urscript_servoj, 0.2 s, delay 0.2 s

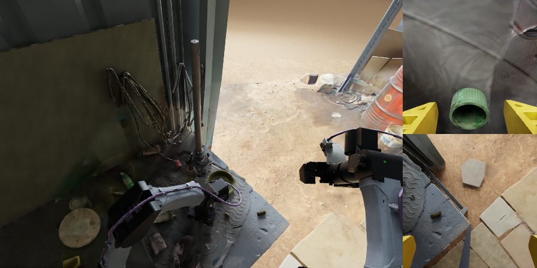R joints -13 77 97 -83 -5 -10, 275 -355 299, 45 0 -89, -2 -100 -1, 93. L joints -52 116 79 -54 0 -35, 225 24 20, -1 1 -100, -28 -96 -1, 51. Camera -95 25 867, 69 2 -73, 4 -100 2
servoj([-0.2208, 1.3455, 1.6862, -1.4498, -0.0936, -0.1757]) # right
rq_move(0) # right
servoj([-0.9054, 2.0176, 1.3837, -0.9501, -0.0028, -0.6190]) # left
rq_move(116) # left

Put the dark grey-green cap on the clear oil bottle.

servoj([-0.9054, 2.0176, 1.3831, -0.9454, -0.0028, -0.6169]) # left
rq_move(128) # left
